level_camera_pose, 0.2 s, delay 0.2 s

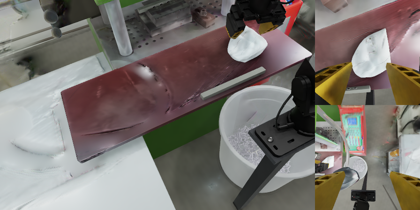R 546 131 673, -22 87 44, 90 1 43, 94. L 202 405 518, -9 98 20, 98 6 18, 70. Camera 520, -9 81 58, 99 11 0
R636533418478587544590501543094 L551601380491598520598506518070

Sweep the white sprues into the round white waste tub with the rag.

L551598380491597521598506518071
